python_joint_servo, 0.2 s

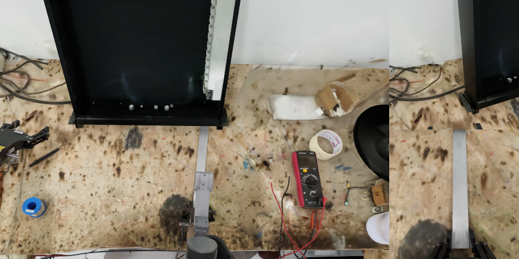R joints -23 14 -35 -125 49 43 -70, 289 -103 20, 54 -7 -84, -12 -99 0, 26. L joints 8 20 -21 -116 1 54 -42, 464 330 152, 77 -21 -60, -26 -97 0, 70. Camera 137 -17 860, 42 -9 -90, -3 -100 9
right.servo_j([-0.398, 0.238, -0.617, -2.185, 0.852, 0.754, -1.218])
right.gripper.move(0.026)
left.servo_j([0.147, 0.348, -0.358, -2.021, 0.024, 0.946, -0.725])
left.gripper.move(0.070)

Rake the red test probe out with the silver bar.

right.servo_j([-0.371, 0.208, -0.607, -2.164, 0.859, 0.763, -1.235])
right.gripper.move(0.000)
